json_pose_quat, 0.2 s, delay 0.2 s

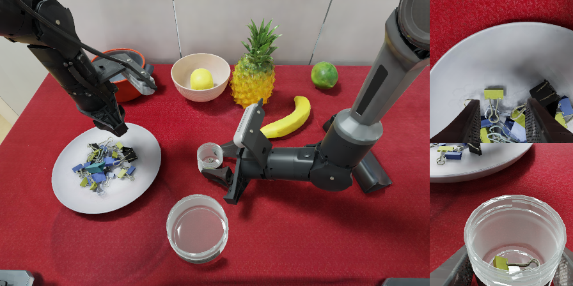R 265 -8 26, 30 85 -44, 94 -33 -1, 51. L 312 186 86, 10 -8 -99, -73 -69 -2, 29. Camera -2 -22 458, 59 2 -81, 2 -100 -1
{"right": {"position": [0.265, -0.008, 0.026], "rotation": [0.310, -0.694, -0.487, -0.431], "gripper": 0.051}, "left": {"position": [0.312, 0.186, 0.086], "rotation": [0.019, 0.916, -0.395, 0.064], "gripper": 0.029}}

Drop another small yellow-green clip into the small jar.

{"right": {"rotation": [0.309, -0.694, -0.487, -0.432], "gripper": 0.047}, "left": {"position": [0.310, 0.196, 0.081], "rotation": [0.008, 0.908, -0.416, 0.057]}}
